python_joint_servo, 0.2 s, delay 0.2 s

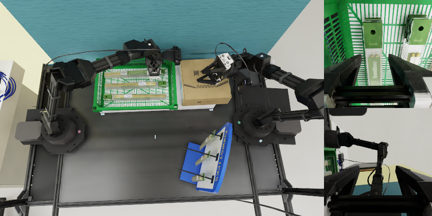R joints -56 -17 49 99 91 148, 119 -165 301, -41 90 13, 6 -12 99, 56. L joints 30 32 -20 1 78 29, 256 19 104, -1 1 -100, -100 -2 1, 42. Camera -251 1 1032, 33 -1 -95, -4 -100 0
right.servo_j([-0.978, -0.292, 0.859, 1.719, 1.586, 2.577])
right.gripper.move(0.056)
left.servo_j([0.521, 0.565, -0.348, 0.019, 1.353, 0.498])
left.gripper.move(0.042)

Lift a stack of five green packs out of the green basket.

left.servo_j([0.528, 0.538, -0.282, 0.020, 1.305, 0.502])
